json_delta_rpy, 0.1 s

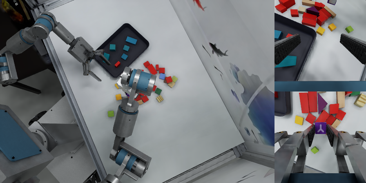R 461 -129 98, -1 0 -100, 18 -98 0, 28. L 451 33 81, 7 -70 -71, -92 -32 22, 92. Camera 379 -265 1096, 11 12 -99, 70 -71 0

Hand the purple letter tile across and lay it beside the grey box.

{"right": {"grip": 0.00}, "left": {"position": {"x": 0.0, "y": -20.9, "z": 3.1}, "rotation": {"roll": -2.4, "pitch": -3.5, "yaw": -1.4}}}
